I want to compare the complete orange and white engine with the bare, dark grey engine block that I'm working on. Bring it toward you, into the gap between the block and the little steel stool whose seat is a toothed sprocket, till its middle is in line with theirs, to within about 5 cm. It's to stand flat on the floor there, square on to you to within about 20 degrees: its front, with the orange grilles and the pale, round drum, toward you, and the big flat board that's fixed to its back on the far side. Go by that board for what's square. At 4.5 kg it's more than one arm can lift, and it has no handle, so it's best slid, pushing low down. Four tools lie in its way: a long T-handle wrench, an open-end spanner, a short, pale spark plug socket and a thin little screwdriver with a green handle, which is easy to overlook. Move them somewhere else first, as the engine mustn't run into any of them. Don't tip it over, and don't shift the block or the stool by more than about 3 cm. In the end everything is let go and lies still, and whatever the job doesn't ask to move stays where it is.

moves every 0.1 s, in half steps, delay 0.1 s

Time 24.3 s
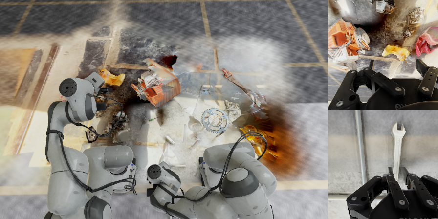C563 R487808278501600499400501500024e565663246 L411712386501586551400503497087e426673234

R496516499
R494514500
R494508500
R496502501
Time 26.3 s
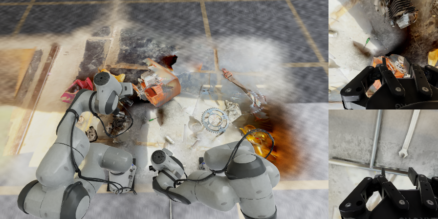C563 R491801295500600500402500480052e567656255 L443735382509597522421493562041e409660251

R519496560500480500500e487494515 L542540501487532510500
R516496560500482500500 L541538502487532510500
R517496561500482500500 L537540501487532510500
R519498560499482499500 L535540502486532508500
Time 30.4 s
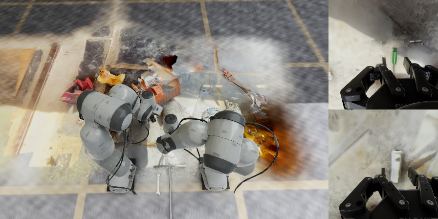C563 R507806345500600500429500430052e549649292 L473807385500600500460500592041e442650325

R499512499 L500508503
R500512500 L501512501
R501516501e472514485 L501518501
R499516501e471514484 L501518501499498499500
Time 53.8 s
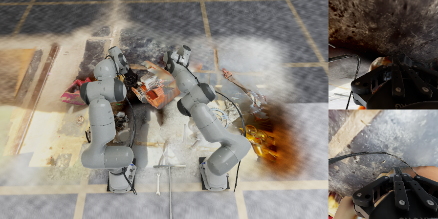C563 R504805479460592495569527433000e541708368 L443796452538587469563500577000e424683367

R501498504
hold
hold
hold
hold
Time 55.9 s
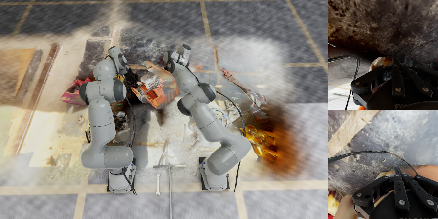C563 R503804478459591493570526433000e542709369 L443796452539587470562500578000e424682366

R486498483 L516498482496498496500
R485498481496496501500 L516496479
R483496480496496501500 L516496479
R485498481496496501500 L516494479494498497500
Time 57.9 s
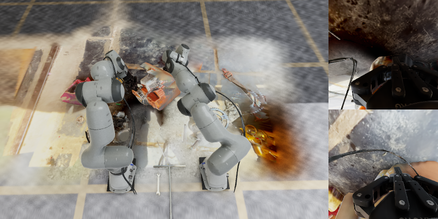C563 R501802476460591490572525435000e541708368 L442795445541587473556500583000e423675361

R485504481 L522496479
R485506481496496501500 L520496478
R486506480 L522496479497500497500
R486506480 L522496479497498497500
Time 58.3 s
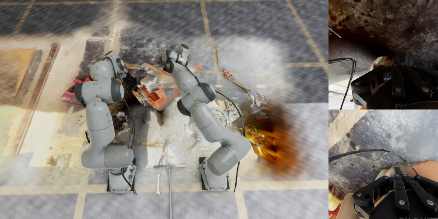C563 R500802475460591490573525436000e541708368 L442795444542587473555500584000e423674360

R486506480 L522496479
R485506479496496501500 L522494476494498494500
R486506480496496501500 L522496479496498496500
R486506480 L523496481
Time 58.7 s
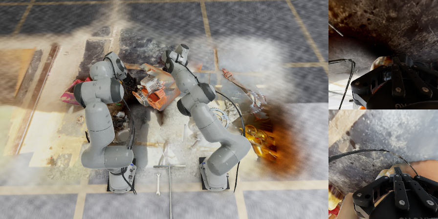C563 R500802475460591489573525437000e541707368 L442795442542587474553500585000e424672359

R486506480 L522496479
R485506479494496500500 L522496479496500496500
R485506479494496500500 L523496481496498496500
R486508480 L523494481496498496500
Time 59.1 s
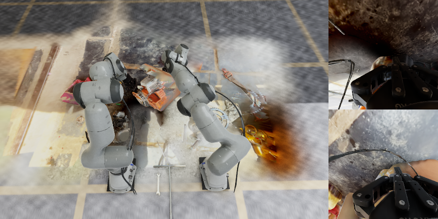C563 R499802474460591488574524437000e541707368 L442795441542587474552500585000e424671358

R486508480 L523494481
R486508480 L523496481
R486508480 L523496481496498496500
R485508479496496501500 L523496481496498496500
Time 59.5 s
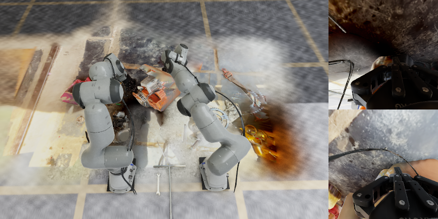C563 R499802474460591488574524437000e541707368 L442795440542587475551500586000e424670357

R486508477496496501500 L523496478
R486508477496496501500 L524494479497498494500
R486508477496496501500 L524494479
R485508476494496500500 L524494479
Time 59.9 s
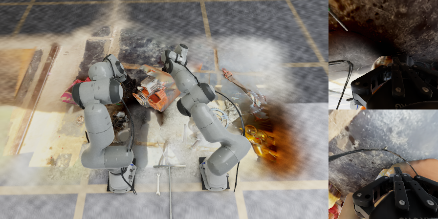C563 R499802473460591487575524438000e541707368 L442795438543587476549500587000e424669356

R486508477494496500500 L524494482497500497500
R500500500500500500500 L500500500500500500500
R500500500
hold
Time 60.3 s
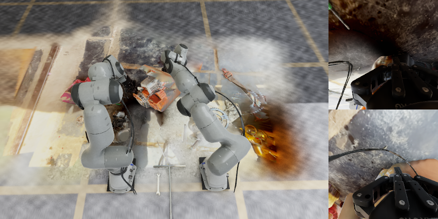C563 R499802473461591487575523439000e541707368 L442795437543587476549500587000e424668355

hold
hold
hold
hold
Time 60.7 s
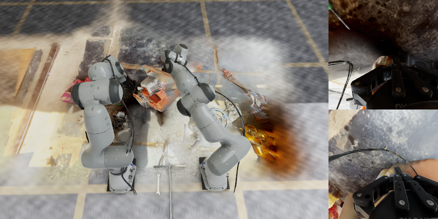C563 R499802473461591487575524438000e541707368 L442795437543587476549500587000e424668355

hold
hold
hold
hold
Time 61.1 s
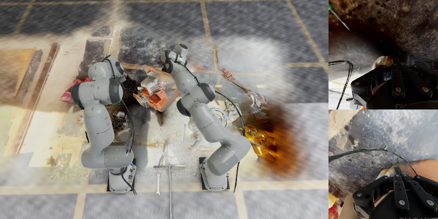C563 R499802473461591487575524438000e541707368 L442795437543587476549500587000e424669356

hold
R497500500 L501500504507512496500
R497500500497500500500 L501500510511526492500
R496500501 L503500511513528490500
R494502503 L504498510510528490500
R494502503 L506498506511526492500
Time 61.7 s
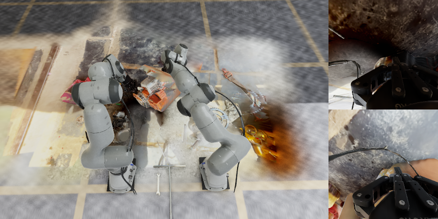C563 R498802473461591486575523438000e541708368 L443795439544586475563490577000e423670357

R494502503497500500500 L507498502510524493500
R496502499 L509498497506514494500e473500498
R496502496 L510498493e470498495
R493502493 L511498489
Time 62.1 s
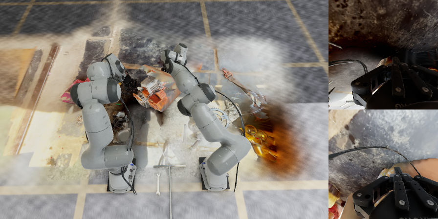C563 R498802473461591485575523438000e542710369 L443795439544586474572483567000e421671357

R493502490 L513498487
R492502489 L514498486
R490502487 L517498483
R490502484 L519498482e485494493
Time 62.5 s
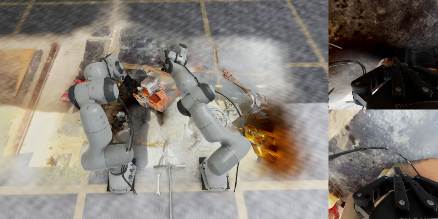C563 R498802473461591486575523438000e541709368 L443795439544586475572482567000e418670357

R489502483 L520498481e479494493
R488502481 L520498478
R488500481 L520496481496498499500
R488500481 L520496481
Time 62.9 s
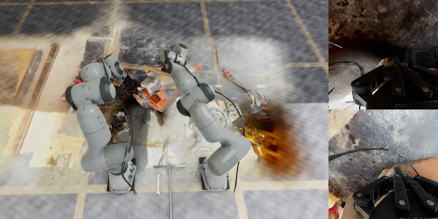C563 R498802473461591487575523438000e540708368 L443795439544586476572483568000e415670356

R486498480496496501500 L520494478
R486498480496496501500 L520494478497498497500e486490488
R486498480496496501500 L520494481e480492488
R486498480 L520492481
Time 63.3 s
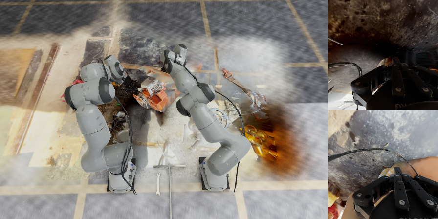C563 R497801472461591487576523439000e540707367 L443795437544586476570483569000e415669355

R488498481494498500500 L520492481496500499500
R488500481494498500500 L520492481497498500500
R488500481494498500500 L520492481
R488502481 L520492481e487492487
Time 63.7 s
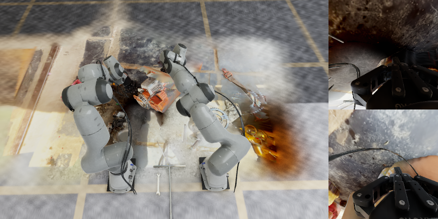C563 R497800471461591486576523439000e540706367 L444795435544587476570484570000e413668354

R488502481 L520494481497498497500e483494488
R489502483496496501500 L519494482
R489504483 L520494483
R489504483 L520494481497498497500
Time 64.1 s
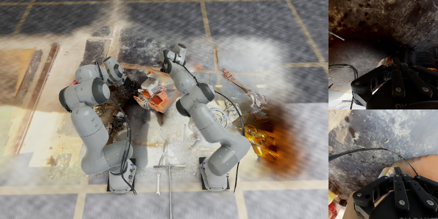C563 R496800471461591485576523440000e539706367 L444795434545587477568483571000e410667352

R488504481494498500500 L522494479
R488504481 L520496481
R489504483 L520496481497500497500e487494490
R488504481494496500500 L520496478497498497500e486494488
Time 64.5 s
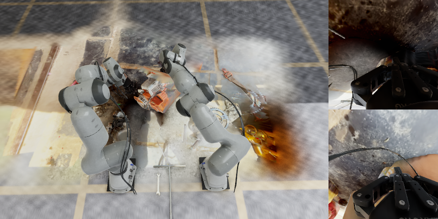C563 R496800470461591485577523440000e539706366 L444795433545586478567483572000e410666351

R488504481494496500500 L520496478
R489506483 L520496481
R488506481 L522496479497498500500
R488506481 L520496478
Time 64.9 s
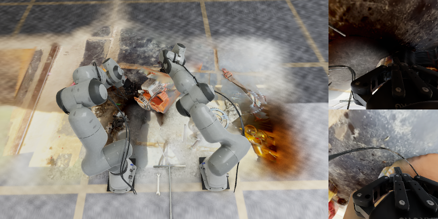C563 R495800470462591484578522441000e539706366 L444795432546586479566483573000e408666350

R488506481 L522496476e493492490
R488506481496496501500 L522496476497500497500e489496491
R500500500500500500500 L500500500500500500500
L500500500
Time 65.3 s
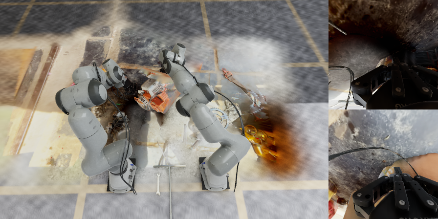C563 R495799469462591484578522441000e539706366 L444794431546587480565483574000e408665349

L498500513
L498500510
L496500504
L496502499e514496500
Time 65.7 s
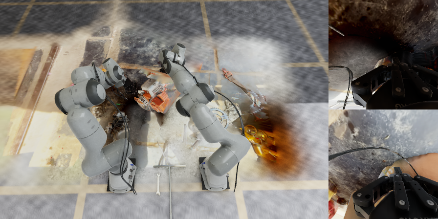C563 R495799469462591484578522441000e539706366 L445794433546586480565483574000e407666350

L496502499e514496500
hold
hold
L496500499
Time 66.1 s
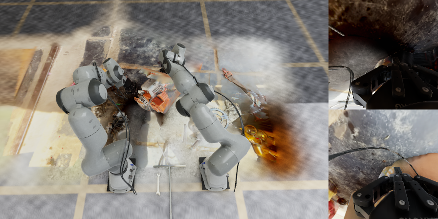C563 R495799469462591484578522441000e539706366 L444795433546587480565483574000e408666350

hold
hold
hold
hold
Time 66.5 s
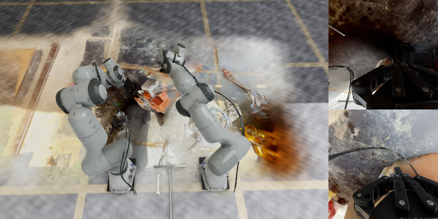C563 R495800469462591484578522441000e539706366 L444795432546587480565483574000e408666350

hold
hold
hold
hold
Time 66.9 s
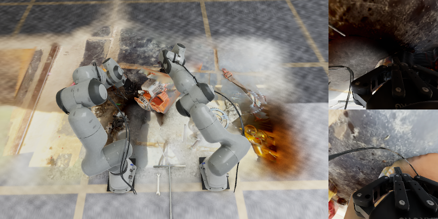C563 R495800469462591484578522441000e539706366 L444795433545587480565483574000e408666350

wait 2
R499500499499498501500 L501500496496498499500
L504502493494498497500
R499500496 L504502493
R497502494 L504502499
R496502493 L507500499
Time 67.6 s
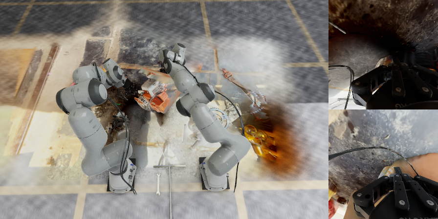C563 R495799469461591483578522441000e540706367 L445795431547586478564484575000e408666350

R496502490 L509500497
R495502489 L510500496e487502498
R493502487 L511500495e486502497
R495502486 L513500493
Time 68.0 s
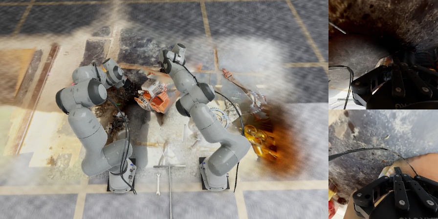C563 R495799469461591484578523441000e539705366 L445795431546586479564484575000e408666350

R493502484 L514500492
R492500483496498499500 L516500490
R490498481494496500500 L516498488
R490498479494496500500 L516498485496498499500
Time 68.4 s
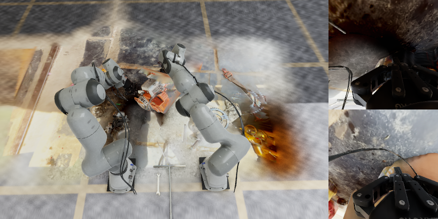C563 R495799469462591485578522441000e539705366 L445795431546586479564484575000e406666350

R490496479494496503500 L517498483
R490496479496498501500 L517496483
R489494477494498500500 L517496483497500497500
R488494479494498500500 L517496483e489496491
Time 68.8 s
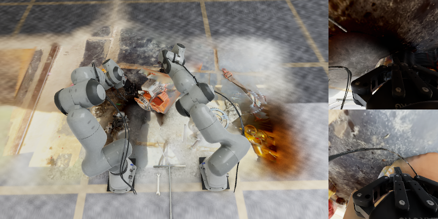C563 R495799469462591484578522442000e539704366 L445795430546586479563484576000e407665349

R488494479494496503500 L517496483497498497500e489496491
R489496480494496503500 L519496485
R489498480 L519496488
R489498480 L519496485
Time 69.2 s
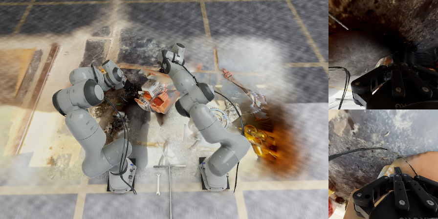C563 R495798468463591483579522442000e538704365 L445794429547586480562484577000e405665348

R489498480 L519496485497498497500
R489498480 L519498485
R488500479 L520498483
R488500479 L520498483
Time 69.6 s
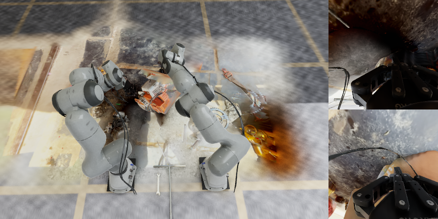C563 R495798467463591483579521442000e538703365 L445794428547586481561484578000e406664347

R488500479496496501500 L520498483497500497500
R488500479494496500500 L520498483
R488500479494496500500 L521498482497498497500e490498493
R488502479494496500500 L521498482e490498493
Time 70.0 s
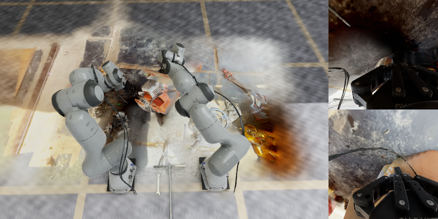C563 R494798467463591483579521443000e538703365 L445794427547587482560484578000e406663346

R488502479496498501500 L521498482
R489502480 L521498485
R488502479496498501500 L521498482497500497500
R488502479493496501500 L521498482
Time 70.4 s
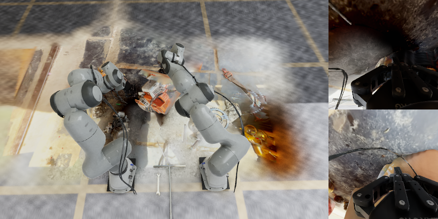C563 R494797466463591482580521443000e538703365 L445794426547587482559484579000e405663345

R488504479493496501500 L521498482497498497500
R488504479493496501500 L521498482
R488504479 L521498482
R488504479 L523498481496500496500
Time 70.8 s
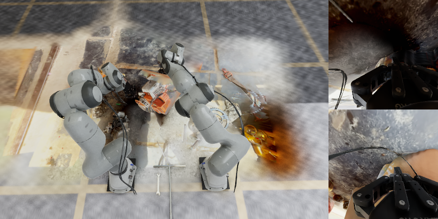C563 R494797466464591481580521444000e538703365 L445794425547587483558484580000e405662344

R488504479 L523498483496500496500
R488506479 L524498482
R488506479 L523498481496500499500
R486506477 L524498479
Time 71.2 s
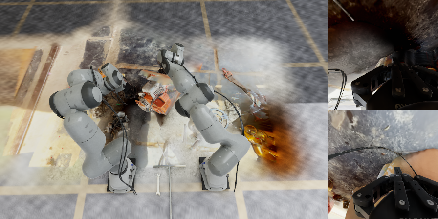C563 R494797465464591481580520444000e538703365 L445794424547587484557484580000e405662344

R488506479496496501500 L524498482496498496500e493498496
R488506479 L524498482496500496500e492500497
R488506479 L524498482
R489506477 L524500485497500497500
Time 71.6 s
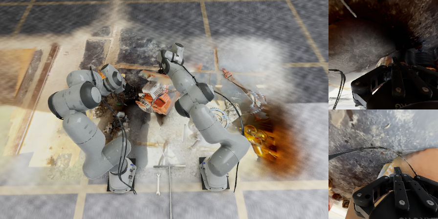C563 R493797465464591481581520445000e537702364 L445794423548586484556484581000e405661342

R488506476 L526500483
R488506476494496500500 L526500481
R486506474494496500500 L526500481
R488506476494496500500 L526500481496500496500
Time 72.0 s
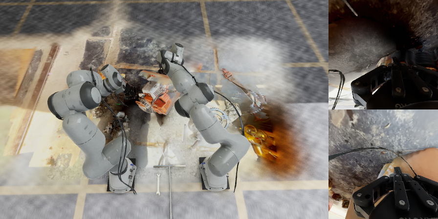C563 R493797465464591481581520445000e537702364 L446794422547587485555484582000e405660342

R486506474493496501500 L527498482
R486506474493496501500 L527498479496498496500
R500500500500500500500 L500500500500500500500
L500500500
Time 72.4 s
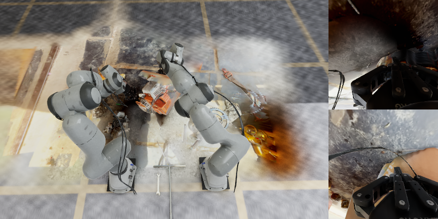C563 R493797464464591480582520446000e537702364 L446794421548586485554484583000e405660341

hold
hold
hold
hold
hold
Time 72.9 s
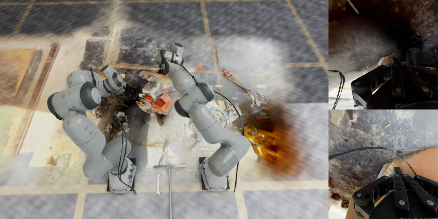C563 R493797464464591480581520446000e537702364 L446794421548587485554484582000e405660341

hold
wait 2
R499500499497500500500 L503500503496500499500
R497500497494500503500 L504502504494500497500
R496500496 L506502503
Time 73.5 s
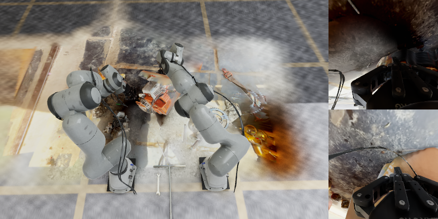C563 R493797464464591480581520445000e537702364 L446794421548586484554485583000e405660342

R497500494 L508500500
R496500493 L511498497
R495500489 L513498496
R493500487 L514498495
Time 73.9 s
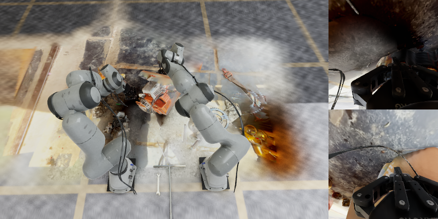C563 R493797464463591479581520445000e538703365 L446794422549586483554486583000e404661342

R493500484 L517498495
R492500483 L518498493
R493500482 L520498492
R492498480 L521498490
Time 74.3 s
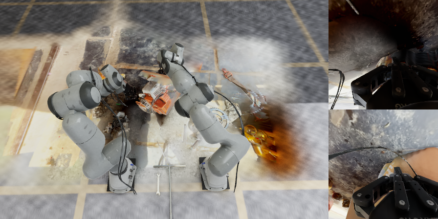C563 R493797464463591480581521445000e537702364 L446794422548586483554486583000e404661342

R490498479 L523498486
R489496477494496500500 L523496483
R488494476494496500500 L524496482497498497500
R488494476494496500500 L523496483
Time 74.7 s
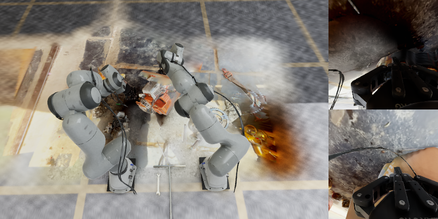C563 R493796464464591480581520445000e537702364 L446794421548586484554486583000e405660342

R500500500500500500500 L500500500500500500500
hold
R504506507 L498504510
R504506507 L498504510
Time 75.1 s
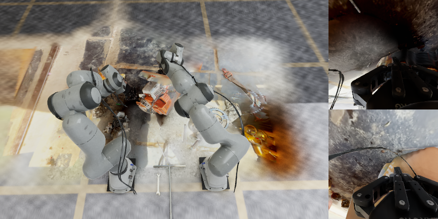C563 R493796464464591480581520445000e537702364 L446794421548586484554486583000e405660342

R503504506e504506504 L500502506e497504506
hold
R499496501
hold
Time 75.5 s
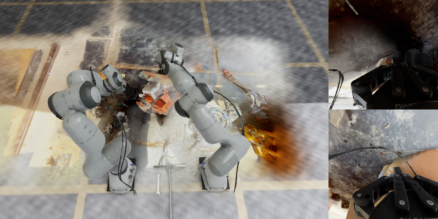C563 R493797465464591480581520445000e537703364 L446795422548586484554486583000e404661343

L496498499
hold
hold
hold
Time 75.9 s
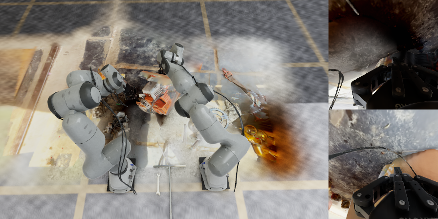C563 R493797465464591480581520445000e537703365 L446794422548586484554486583000e404661342

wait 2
R501508504 L500502500
R503518509 L499504501499498499500
R504534513499500499500 L500508500497498500500
R503542514497500500500 L501512501496496499500
R498536510 L504512501
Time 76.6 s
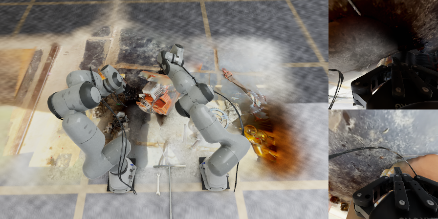C563 R494802466464591480581520445000e538706366 L445795422548586483553487584000e404661343

R498526507497500500500 L504508501
R496510499 L507504502
R494504494 L508504500
R497500491 L510502499
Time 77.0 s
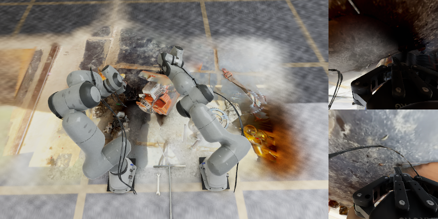C563 R494807467464591478581519445000e540712368 L446796421548586483553487584000e404662344

R496500490 L511502497
R496500487 L514500497
R495500483 L516500496
R493500482 L517500495499498499500
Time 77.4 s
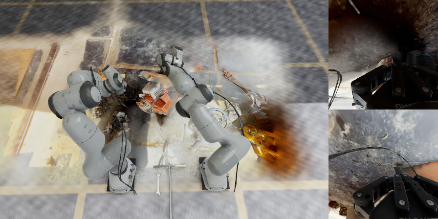C563 R494807467464591480581519444000e539710367 L446797421548586483552487584000e404662343

R493498482 L517500492
R492498480496496501500 L517498489497498497500
R492498477493496501500 L519498488
R492498477493496501500 L520498486497498497500
